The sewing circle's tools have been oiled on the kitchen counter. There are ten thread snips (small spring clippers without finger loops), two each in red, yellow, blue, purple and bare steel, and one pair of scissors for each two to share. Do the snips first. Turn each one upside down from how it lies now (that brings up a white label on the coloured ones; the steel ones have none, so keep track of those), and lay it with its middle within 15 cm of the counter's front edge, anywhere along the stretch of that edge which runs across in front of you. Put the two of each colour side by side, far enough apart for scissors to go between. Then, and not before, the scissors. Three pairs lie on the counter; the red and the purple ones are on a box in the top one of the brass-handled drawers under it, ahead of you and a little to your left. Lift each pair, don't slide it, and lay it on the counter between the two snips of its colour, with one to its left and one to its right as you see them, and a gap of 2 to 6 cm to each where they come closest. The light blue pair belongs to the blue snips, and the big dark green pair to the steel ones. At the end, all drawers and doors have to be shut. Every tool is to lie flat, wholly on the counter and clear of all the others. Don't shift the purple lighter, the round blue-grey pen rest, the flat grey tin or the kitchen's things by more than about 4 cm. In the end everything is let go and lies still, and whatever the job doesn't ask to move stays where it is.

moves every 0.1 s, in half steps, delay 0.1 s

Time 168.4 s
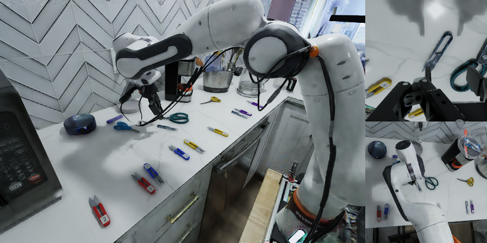C533 R481605425539592504490500599052e553519363

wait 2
R500520500501500485500
R500538500502500471500
R494540503503498472500
R487550511507498470500
R487546516509498471500
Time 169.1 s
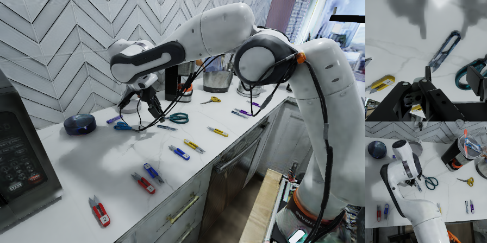C533 R482610423551586502490503599052e547526364

R488536518509498471500
R488530518509498475500
R488518518507498483500
R490514519508498486500
R492510519508498486500
